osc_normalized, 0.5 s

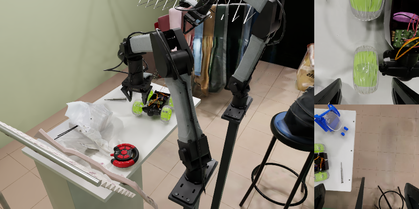R 280 -273 299, 46 1 -89, 2 -100 0, 98. L 350 46 76, 1 -2 -100, -98 -18 0, 63. Camera -177 752 670, 43 -70 -58, -85 -52 0

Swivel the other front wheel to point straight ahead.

[0.000, 0.000, 0.000, 0.000, 0.000, 0.000, -1.00, -0.283, -0.120, 0.501, -0.342, -0.069, 0.006, -0.34]
